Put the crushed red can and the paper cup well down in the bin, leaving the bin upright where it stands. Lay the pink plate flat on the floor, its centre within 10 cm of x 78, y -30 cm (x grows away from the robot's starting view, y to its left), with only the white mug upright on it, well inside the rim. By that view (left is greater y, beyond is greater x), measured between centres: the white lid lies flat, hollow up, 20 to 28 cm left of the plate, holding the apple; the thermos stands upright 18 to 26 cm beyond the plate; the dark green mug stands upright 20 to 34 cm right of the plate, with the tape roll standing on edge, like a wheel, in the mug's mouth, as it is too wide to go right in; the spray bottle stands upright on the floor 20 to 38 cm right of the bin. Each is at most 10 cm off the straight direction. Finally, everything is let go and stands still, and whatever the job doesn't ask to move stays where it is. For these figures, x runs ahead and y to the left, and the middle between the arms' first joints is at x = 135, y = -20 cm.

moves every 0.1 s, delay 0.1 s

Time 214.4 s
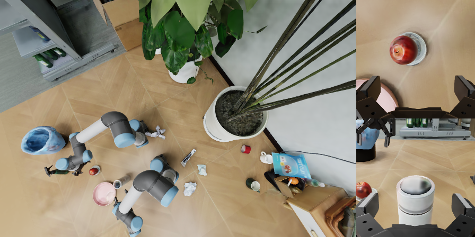C577 R383798167445525580582500557085 L301803219492598483544519588085

L462452547507507497500
L458447551508508496500
L454443555508508496500
L464456544506507497500
L463455545506507497500
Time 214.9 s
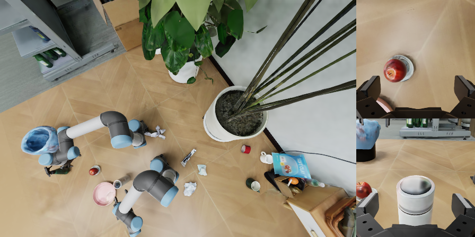C577 R383798167445525580582500557085 L289788233495599491551511586085

L462454547506507496500
L458449551507507495500
L454445555508508495500
L464457544506506496500
L475470531505504497500
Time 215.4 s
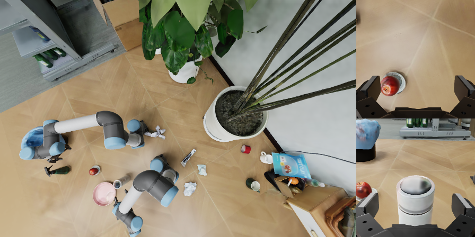C577 R383798167445525580582500557085 L277774248499600498557503582085

L486483518503503498500
L493491509
L496496504
L498498502
L499499501
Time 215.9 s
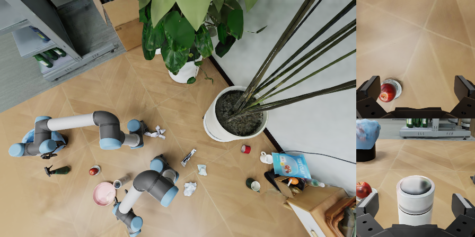C577 R383798167445525580582500557085 L274770252500600500559500581085

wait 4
R503500497499499499500
R512500490499494499500
R525501479497487497500
R542501467496478496500
R560502457495469494500
R577502451495460493500
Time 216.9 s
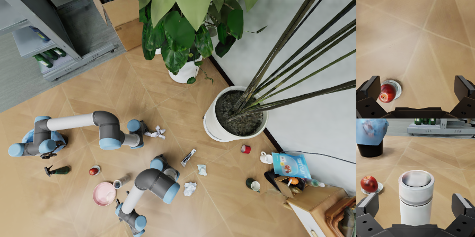C577 R390798162436529572575499566085 L273770253501600500559499580085

R593502450495453491500
R605502453496447491500
R613501461496443491500
R617501471497440491500
R617500482498440492500
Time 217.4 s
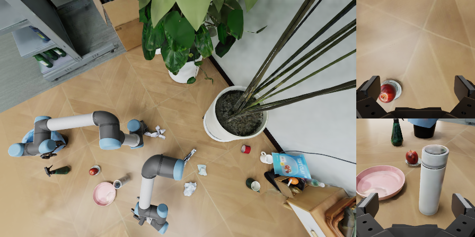C577 R419798147412538530531498595085 L273770253501600500559499580085

R611500493499441493500
R602499502499445494500
R588499509499451496500
R571499512499460497500
R552499511499470498500
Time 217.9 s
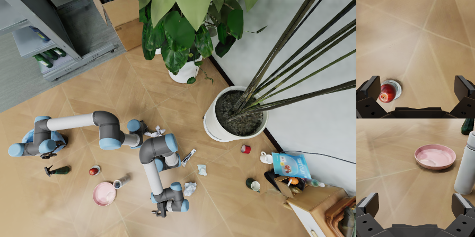C577 R450798145413544478475499597085 L273770253501600500559499580085

R533500508500481499500
R519500505500489499500
R510501503500494499500
R505501502
R502501501
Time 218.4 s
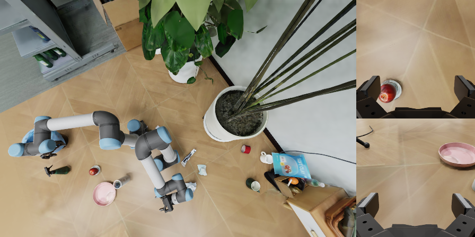C577 R458798147418545464459500591085 L273770253500600500559499580085

hold
hold
R504500498
R514498490502496499500
R531496479505491497500
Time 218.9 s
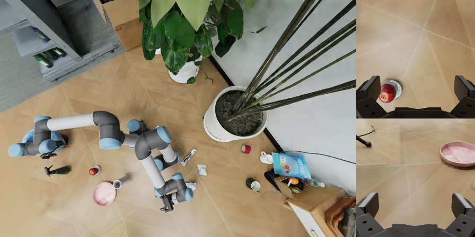C577 R459798147419545463459500591085 L273770253501600500559500580085

R553493464508485494500
R580491451511478492500
R609490440514471490500
R593492451511476492500
R617493448513470492500
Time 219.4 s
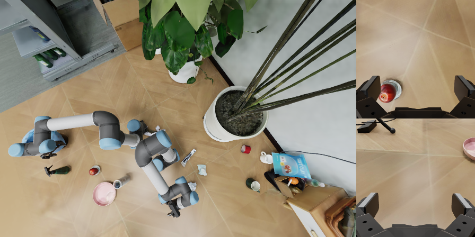C577 R479796134431555453441495581085 L273770253501600500559499580085

R643496449515464492500
R620497460512469493500
R653500463514462493500
R617501475510471495500
R653504480511462494500
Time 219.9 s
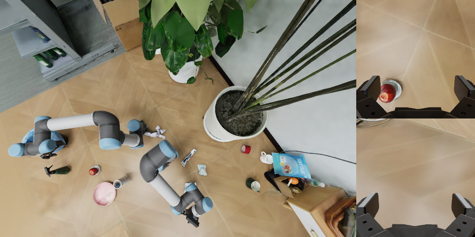C577 R517795121453567442417491556085 L273770253501600500559499580085

R619504488508471495500
R661508497510460494500
R626507501508469496500
R668512516509458495500
R631511516506467497500
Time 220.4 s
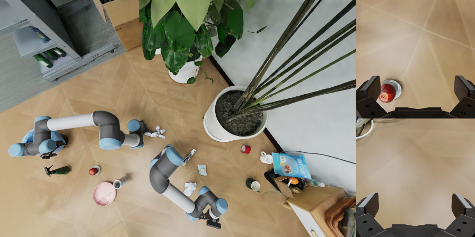C577 R558796118479574437403492522085 L273770253501600500559499580085

R671516536507456496500
R632514532505466497500
R599511527503474498500
R629516548504465497500
R601513540503473497500
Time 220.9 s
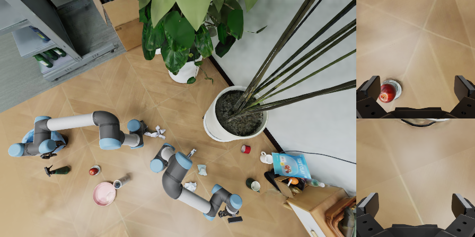C577 R598800126504578438401495486085 L273770253501600500559499580085

R645520570503459496500
R615517559502468497500
R645524590501457496500
R611519573500467497500
R632525604499457495500
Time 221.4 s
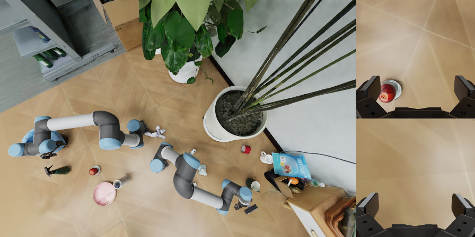C577 R637805145530579447413499450085 L273770253501600500559499580085

R599520583499467496500
R614526611498460495500
R584521587499469496500
R594526612498463495500
R569520587498472496500
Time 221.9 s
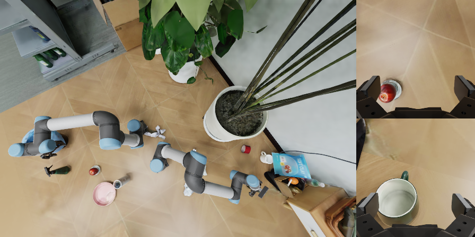C577 R668812173551577461438502422085 L273770253501600500559499580085

R575524608497467495500
R573526619496465494500
R557521597497472495500
R552522599497472494500
R542520588497476495500
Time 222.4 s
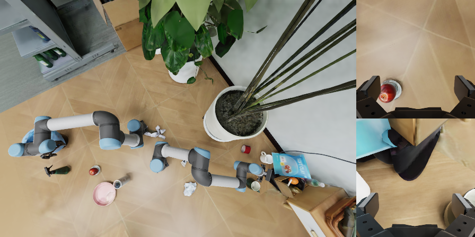C577 R689818203565573478466501406085 L273770253501600500559499580085

R532517573497481496500
R522512552498486497500
R513508532499492498500
R507505517500496499500
R504504509
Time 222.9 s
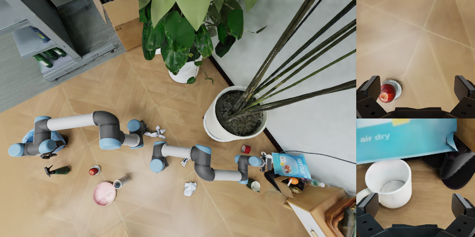C577 R697821220571570487482500402085 L273770253501600500559499580085

R502503505
R501503503
R501503502
R501503502
R501503501
R501503501
R501502501
R500502501
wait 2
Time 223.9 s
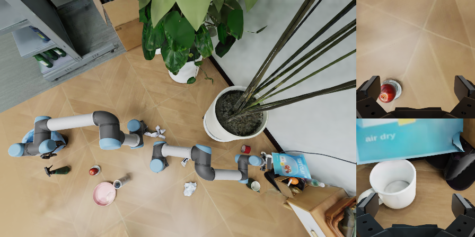C577 R697822221571570487482500402085 L273770253501600500559499580085

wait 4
R505505500500500500460
R510508499500500500460
R514511498500500500460
R518512497
R519513497500500500460
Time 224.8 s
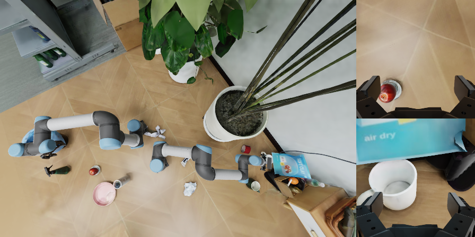C577 R700824221571570488482500402060 L273770253501600500559499580085

R520513497499500500465
R520513496499500500479
R516511497499500500481
R515511497500500500487
R514510497
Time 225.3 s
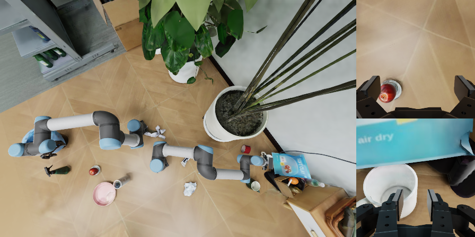C577 R705828221571569487482500402025 L273770253501600500559499580085

R513511497
R512510496
R512510496
R511509496
R510508496
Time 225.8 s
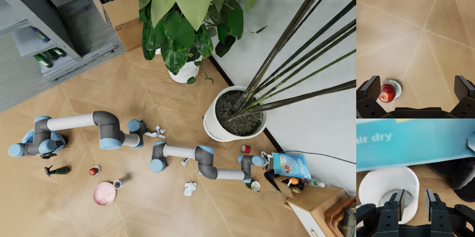C577 R709832220571570488483500402026 L273770253501600500559499580085

R509507496
R508507496
R507506496
R507506496
R506505496
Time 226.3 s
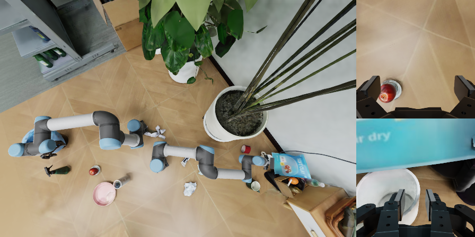C577 R711834220571570488483500402026 L273770253501600500559499580085

R506504496
R505504496
R504503496
R504503496
R504503496
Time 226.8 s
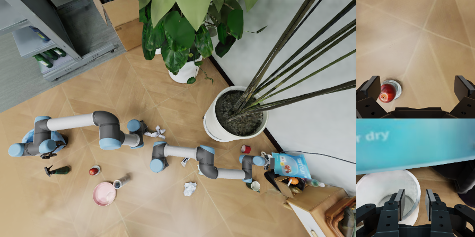C577 R712835220571570488483500402026 L273770253501600500559499580085

R504502495
R504502495
R503502495
R503502496
R503502496
